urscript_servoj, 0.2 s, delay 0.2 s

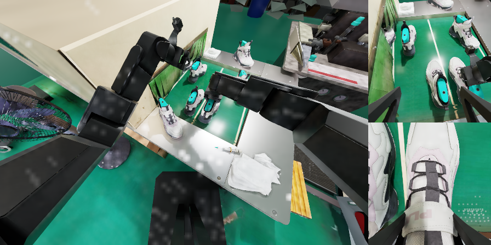R joints -60 14 78 -55 -91 -64 54, 667 -152 105, 9 -6 -99, -45 -89 1, 51. L joints 47 -14 -32 86 39 -3 -66, 700 37 349, 62 -50 -61, -63 -78 0, 79. Torso joints 13. Base. Camera 219 25 616, 49 0 -87, 0 -100 0
servoj([-1.0419, 0.2415, 1.3536, -0.9573, -1.5818, -1.1238, 0.9387]) # right
rq_move(124) # right
servoj([0.8202, -0.2373, -0.5669, 1.5001, 0.6825, -0.0591, -1.1572]) # left
rq_move(53) # left
set_torso([0.013])
set_base([0.000, 0.000, 0.0000])

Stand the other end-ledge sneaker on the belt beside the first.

servoj([-1.0205, 0.2084, 1.3283, -0.8644, -1.5799, -1.0812, 0.9107]) # right
rq_move(195) # right
rq_move(52) # left
set_base([0.000, 0.000, -0.0032])
